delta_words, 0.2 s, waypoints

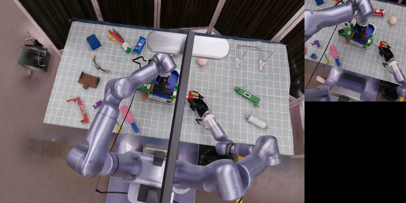R 197 1054 337, -62 -58 52, 19 53 82, 56, tips -33 87 123, -48 132 140, -41 79 80, -55 82 68, -71 77 58. L 49 1039 372, 4 69 -73, 20 71 68, 35, tips 10 99 124, 30 124 149, 33 77 94, 46 80 80, 63 78 73. Camera 1177, 0 96 28, 100 0 0

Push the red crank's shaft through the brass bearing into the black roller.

R left 16 up 1 away 5 tipaway 1 close 23t500500500i500499500m500500500 L right 0 tipaway 0 close 21t500500501i500499500l500500500
